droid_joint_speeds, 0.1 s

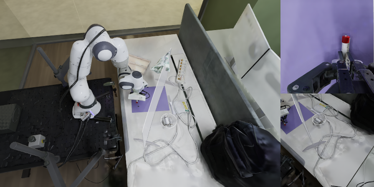R joints 12 23 0 -154 19 177 -80, 382 50 18, 0 0 -100, -95 30 0, 10. Camera 290 -609 1185, 9 52 -85, 98 -17 0

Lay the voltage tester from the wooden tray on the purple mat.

[0.05, -0.05, -0.03, -0.03, 0.00, -0.05, 0.03, 1.00]
